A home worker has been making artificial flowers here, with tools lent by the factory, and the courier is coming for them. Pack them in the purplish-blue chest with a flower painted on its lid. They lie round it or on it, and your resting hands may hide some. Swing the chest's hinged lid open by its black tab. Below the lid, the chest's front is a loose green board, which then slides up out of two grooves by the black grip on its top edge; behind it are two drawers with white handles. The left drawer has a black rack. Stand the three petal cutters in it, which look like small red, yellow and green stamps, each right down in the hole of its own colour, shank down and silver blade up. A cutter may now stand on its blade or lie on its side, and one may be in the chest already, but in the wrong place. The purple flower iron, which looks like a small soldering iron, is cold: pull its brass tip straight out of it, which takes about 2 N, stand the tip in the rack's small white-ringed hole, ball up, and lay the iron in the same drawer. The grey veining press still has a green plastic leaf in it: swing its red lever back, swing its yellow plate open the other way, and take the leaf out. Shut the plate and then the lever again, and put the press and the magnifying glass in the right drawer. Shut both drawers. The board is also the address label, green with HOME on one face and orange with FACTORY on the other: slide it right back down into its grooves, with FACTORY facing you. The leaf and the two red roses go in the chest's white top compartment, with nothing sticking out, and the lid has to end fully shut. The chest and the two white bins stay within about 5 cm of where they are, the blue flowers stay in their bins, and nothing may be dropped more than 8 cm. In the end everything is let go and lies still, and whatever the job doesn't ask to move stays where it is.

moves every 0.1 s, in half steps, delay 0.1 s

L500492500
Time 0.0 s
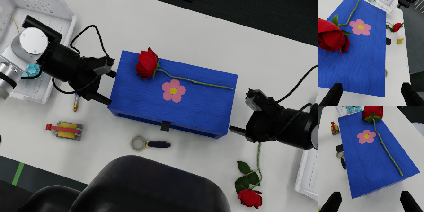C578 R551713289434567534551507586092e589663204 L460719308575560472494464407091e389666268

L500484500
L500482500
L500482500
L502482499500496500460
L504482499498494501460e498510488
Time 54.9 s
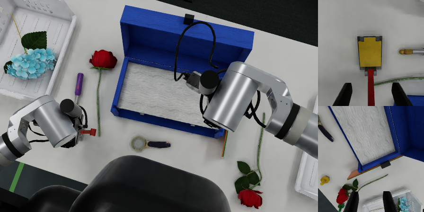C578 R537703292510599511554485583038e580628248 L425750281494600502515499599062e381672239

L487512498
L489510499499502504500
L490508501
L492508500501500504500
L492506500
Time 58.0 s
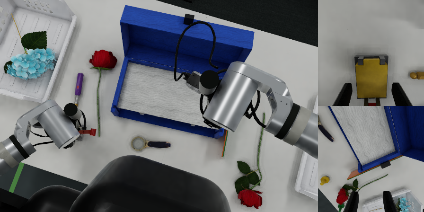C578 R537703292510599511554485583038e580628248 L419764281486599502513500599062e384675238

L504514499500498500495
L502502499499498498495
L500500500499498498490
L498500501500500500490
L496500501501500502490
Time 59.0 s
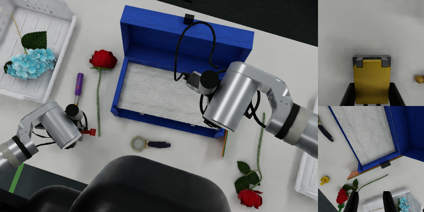C578 R537703292510599511554485583038e580628248 L419766281486599502513500599048e384675238

L500488500495500470505
L494486502495498466500
L492486502498498467500
L490486503498498467500
L489486504496498468500
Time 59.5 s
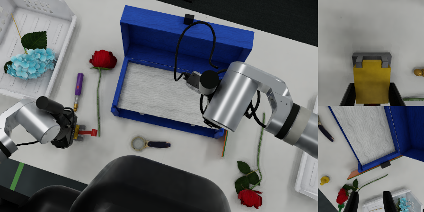C578 R537703292510599511554485583038e580628248 L420763281518598498513500599048e377669236

L487488504496498468500
L487488504496498468500
L485488505496498468500
L485490505496498468500
L485490507496496468500
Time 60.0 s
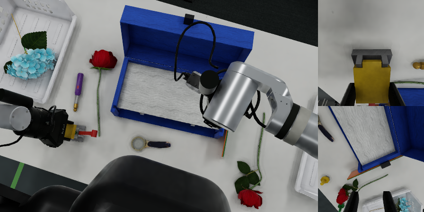C578 R537703292510599511554485583038e580628248 L418759281547588493514500599048e374666235

L489490506495496466500
L494494506496496482514
L498500507499496496513
L502500506502500499508
L501500504
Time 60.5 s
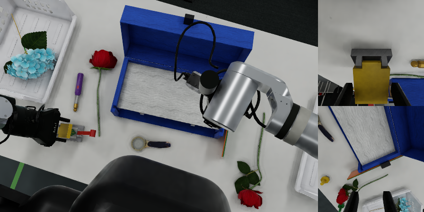C578 R537703292510599511554485583038e580628248 L417758281559580492512500599060e375667235

hold
L501498504
L509498501502500514500
L515500500505500528500
L513500489502504518500
L512500486501506516500
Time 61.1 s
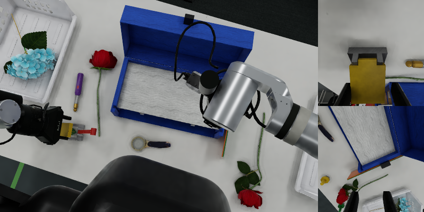C578 R537703292510599511554485583038e580628248 L419758282549587495511499599060e374665235

L510502491501502523500
L516500491502504520500
L513502489502504518500
L514500491502502518500
L512500492501502516500
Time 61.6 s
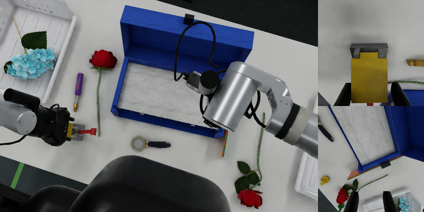C578 R537703292510599511554485583038e580628248 L420758282531595497511499599060e373664236

L512500492500504515500
L512502490500504513500
L514502491500502513500
L512502492500502513500
L514500491502502512500
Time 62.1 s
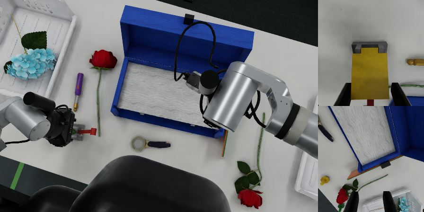C578 R537703292510599511554485583038e580628248 L422758282519598498512499599060e375666237

L512500492500502513500e514518498
L510502491498502507500
L511502494500500506500
L509500495502500512500
L514500491500502513500
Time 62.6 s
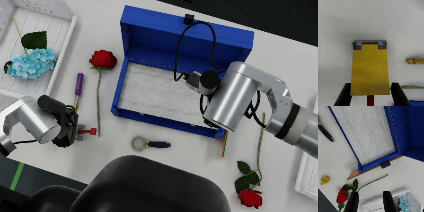C578 R537703292510599511554485583038e580628248 L423758281508600500511499599060e378669237

L512502492499502511500
L513502494500502513500
L510502493500502508500
L511500494501502502495
L502502493498502501495
